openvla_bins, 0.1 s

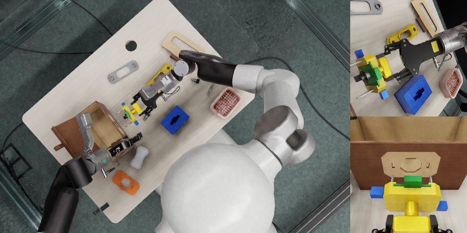R -144 -36 1346, -71 56 43, -60 -80 5, 48. L -154 76 1215, 53 -37 76, 76 -20 -62, 67. Camera 1421, 0 -6 -100

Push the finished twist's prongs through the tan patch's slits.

127 129 129 129 130 127 11 128 128 128 128 128 128 250
